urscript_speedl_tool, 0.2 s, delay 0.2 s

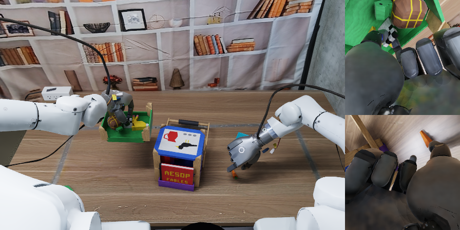R 235 905 671, -4 94 34, 99 0 11, 33, tips -61 -143 232, -59 -185 231, -28 -136 138, -7 -141 132, 7 -152 120. L -167 728 748, -1 100 6, -7 -6 100, 6, tips -58 159 216, -59 174 216, -32 148 126, -15 158 120, 5 162 111. Camera 963, -1 68 73, 100 1 0

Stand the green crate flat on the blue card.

speedl(in_tool([0.000, 0.000, 0.000, 0.00, 0.00, 0.00]), a=5) # right
rq_move(165) # right
set_thumb([0.000, 0.000, 0.000]) # right
set_index([0.000, 0.000, 0.000]) # right
set_middle([0.000, 0.000, 0.000]) # right
set_ring([0.000, 0.000, 0.000]) # right
set_little([0.000, 0.000, 0.000]) # right
speedl(in_tool([-0.122, -0.036, -0.014, 0.00, -0.03, 0.06]), a=5) # left
rq_move(255) # left
set_thumb([0.000, 0.000, 0.000]) # left
set_index([0.000, 0.000, 0.000]) # left
set_middle([0.000, 0.000, 0.000]) # left
set_ring([0.000, 0.000, 0.000]) # left
set_little([0.000, 0.000, 0.000]) # left
